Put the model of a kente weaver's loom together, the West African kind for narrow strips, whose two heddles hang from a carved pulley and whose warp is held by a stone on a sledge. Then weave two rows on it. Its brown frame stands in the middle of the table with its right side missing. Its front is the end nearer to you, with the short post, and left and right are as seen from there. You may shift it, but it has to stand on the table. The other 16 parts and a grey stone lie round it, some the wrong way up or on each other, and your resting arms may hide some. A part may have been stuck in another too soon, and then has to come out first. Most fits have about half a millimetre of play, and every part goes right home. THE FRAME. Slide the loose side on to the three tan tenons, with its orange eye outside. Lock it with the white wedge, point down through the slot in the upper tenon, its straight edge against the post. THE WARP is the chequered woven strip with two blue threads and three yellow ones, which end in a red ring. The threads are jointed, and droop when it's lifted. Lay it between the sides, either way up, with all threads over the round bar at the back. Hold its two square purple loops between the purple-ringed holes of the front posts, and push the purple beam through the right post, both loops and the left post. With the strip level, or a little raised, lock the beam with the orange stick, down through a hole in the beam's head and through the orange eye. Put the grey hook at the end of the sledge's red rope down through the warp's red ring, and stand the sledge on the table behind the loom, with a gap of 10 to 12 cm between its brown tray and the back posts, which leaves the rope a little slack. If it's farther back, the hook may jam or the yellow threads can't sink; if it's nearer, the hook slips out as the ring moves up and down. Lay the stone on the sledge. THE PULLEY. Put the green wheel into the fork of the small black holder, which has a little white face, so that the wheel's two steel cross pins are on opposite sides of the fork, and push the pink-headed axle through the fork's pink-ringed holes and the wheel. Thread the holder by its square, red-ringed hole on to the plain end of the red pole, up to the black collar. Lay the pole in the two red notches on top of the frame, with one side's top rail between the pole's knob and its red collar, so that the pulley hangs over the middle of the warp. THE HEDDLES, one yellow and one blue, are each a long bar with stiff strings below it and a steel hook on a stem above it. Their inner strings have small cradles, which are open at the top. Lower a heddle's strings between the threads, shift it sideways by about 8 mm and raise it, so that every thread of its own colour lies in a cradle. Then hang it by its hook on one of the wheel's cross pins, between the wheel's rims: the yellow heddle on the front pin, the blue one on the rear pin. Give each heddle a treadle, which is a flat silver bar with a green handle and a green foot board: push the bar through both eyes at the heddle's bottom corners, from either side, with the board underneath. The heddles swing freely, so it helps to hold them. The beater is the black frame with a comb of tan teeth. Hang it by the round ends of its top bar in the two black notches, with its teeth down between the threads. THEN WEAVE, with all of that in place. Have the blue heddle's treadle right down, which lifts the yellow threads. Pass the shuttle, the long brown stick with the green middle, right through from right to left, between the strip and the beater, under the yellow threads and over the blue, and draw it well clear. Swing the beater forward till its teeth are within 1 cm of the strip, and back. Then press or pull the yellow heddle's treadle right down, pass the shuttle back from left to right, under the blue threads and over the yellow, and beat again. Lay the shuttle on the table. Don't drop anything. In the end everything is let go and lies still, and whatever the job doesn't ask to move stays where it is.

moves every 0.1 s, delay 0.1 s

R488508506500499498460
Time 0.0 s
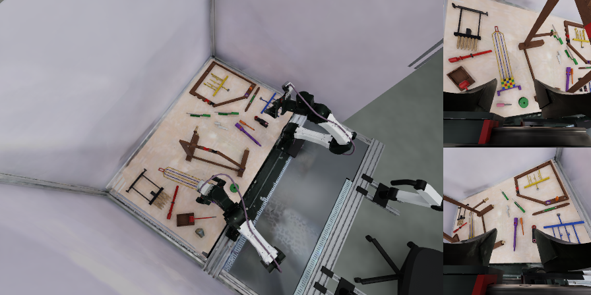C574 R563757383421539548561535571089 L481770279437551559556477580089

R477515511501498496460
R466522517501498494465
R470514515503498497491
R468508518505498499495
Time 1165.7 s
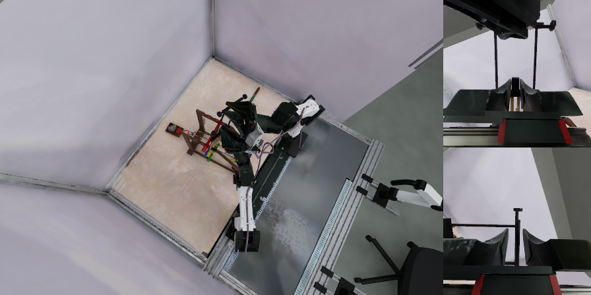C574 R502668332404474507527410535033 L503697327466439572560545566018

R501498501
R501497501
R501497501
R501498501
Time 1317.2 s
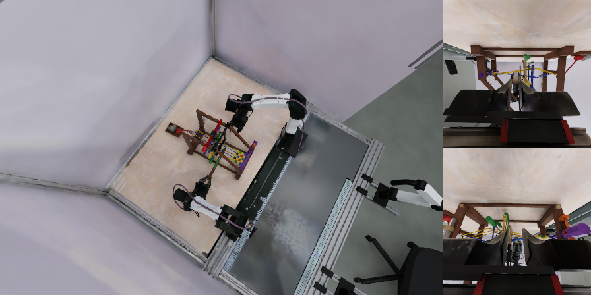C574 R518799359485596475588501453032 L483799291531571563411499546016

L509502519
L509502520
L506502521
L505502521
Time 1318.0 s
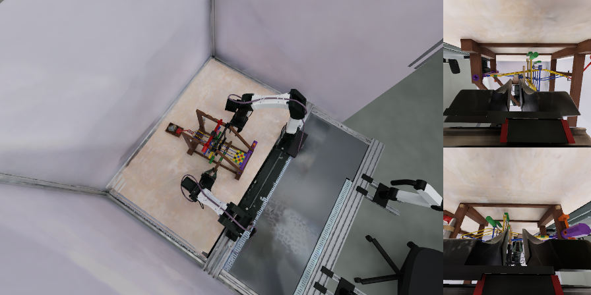C574 R518799359485596475588501453032 L492800303534570563413500549016

L499502515500497502490
L497502510500497502490
L496501509500498503490
L496501508499498503490
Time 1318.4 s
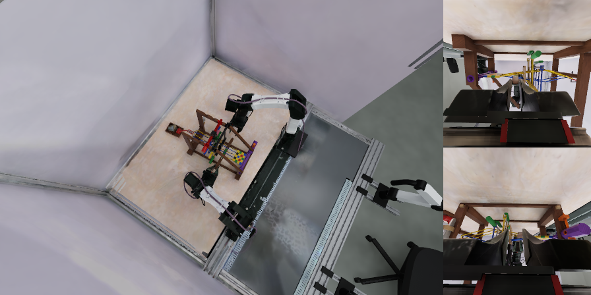C574 R518799359485596475588501453032 L494800307534569563412500548016

L498502509499499503490
L498502510499499503490
L497502510500499503490
L495502508500498503490
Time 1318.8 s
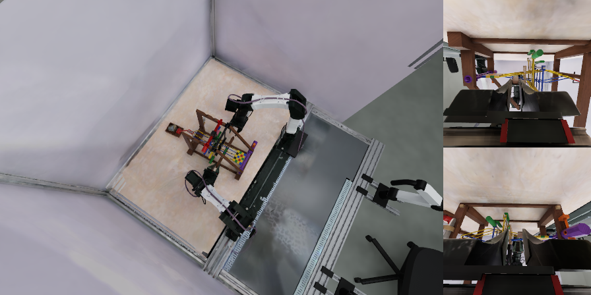C574 R518799359485596475588501453032 L495800309535570563412501548016

L493502506500498504490
L493502504499498503490
L494502502499499503490
L494502502499499503490
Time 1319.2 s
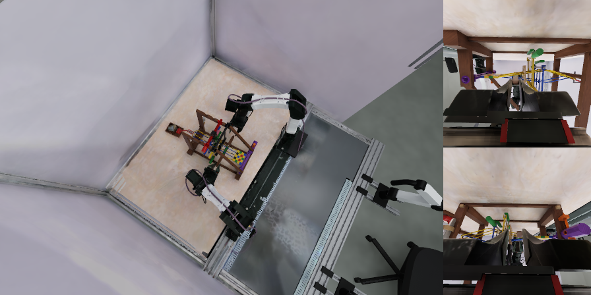C574 R518799359485596475588501453032 L495800310534569563412500547016

L494502502499499503490
L494502502499499503490
L494503502499499503490
L494502502499499503490
L494502502499499504490
L494502502499499504490
L494502502500499504490
L494502502500499504490
L493502501500499504490
L494502501499499503490
L494502501499499503490
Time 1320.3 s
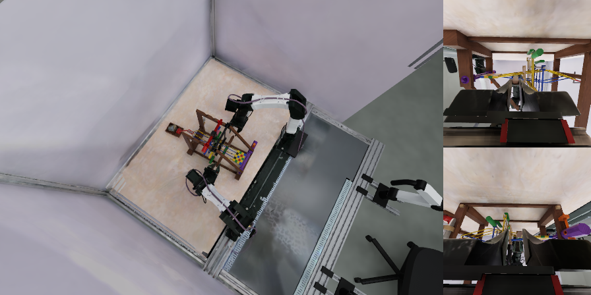C574 R518799359485596475588501453032 L495800310534570563412500547016

L494502501499499503490
L494502501499499503490
L494502501499499503490
L494502501499499503490
L494502501499499503490
L494502501500499503490
L495501501
L496501501
L497501501
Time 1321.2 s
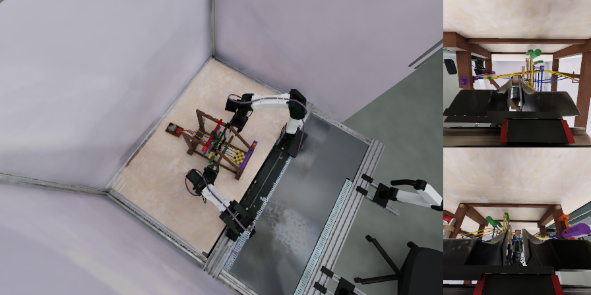C574 R518799359485596475588501453032 L494800310533570563412499547016

L498501501
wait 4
R498502495
R496503489
R495504486501500499500
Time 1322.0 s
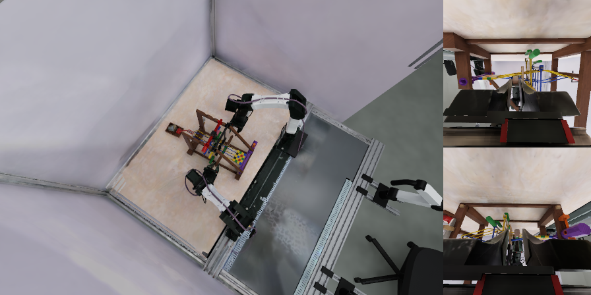C574 R518799359485596475588501452032 L494800311532570564412498547016

R494505483
R494505485
R494502491
R493501493
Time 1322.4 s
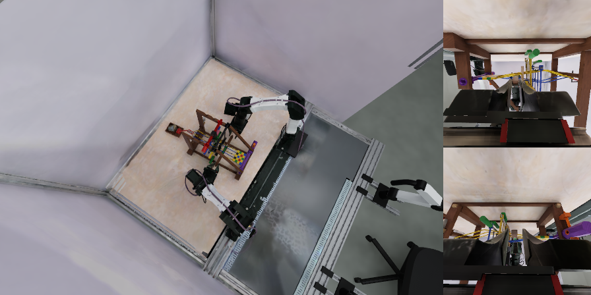C574 R518800355488596475588499453032 L494800311532570564412498547016

R493501492
R492502489502500502500
R492502488
R493502491
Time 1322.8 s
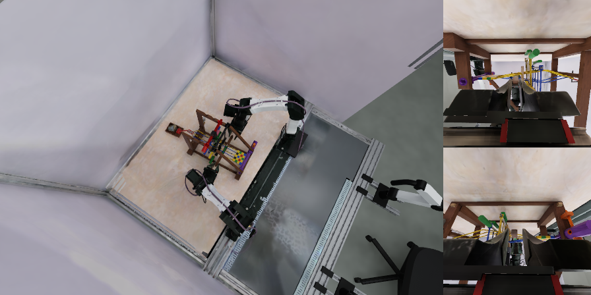C574 R517800353488596476588499452032 L494800311532570564412498547016

R494502494
R496502497
R496501497
R497501497
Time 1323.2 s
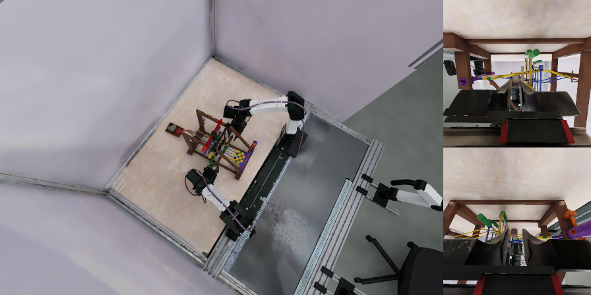C574 R516800352487596476588500452032 L494800311532570564412498547016

R497501497
R497501497
R497501497
R497501497
R497501497
R498501497
R499501498
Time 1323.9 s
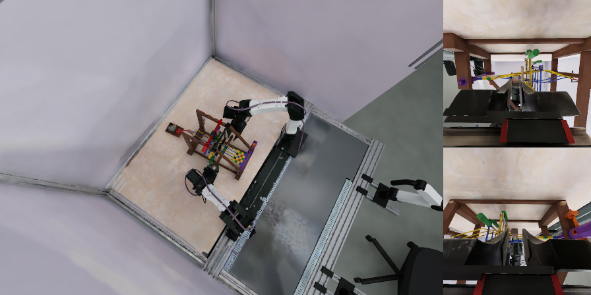C574 R515800352487596477588501452032 L494800311532570564412498547016

hold
hold
hold
hold
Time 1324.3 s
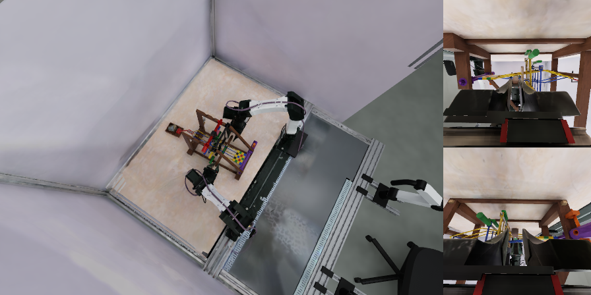C574 R515801351486596477588501452032 L494800311532570564411498546016

hold
hold
R500501500
R498501500499499500500
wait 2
R498498500
R498497501
R498497501
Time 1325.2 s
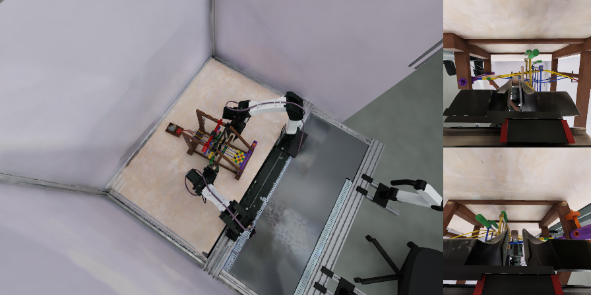C574 R515801351487596477588500452032 L494800311532570564411498546016

R498497500
R498497500
R498497501
R498497500
R498497500
R498497500
R498497500
R498497500
R498497500
R499498500
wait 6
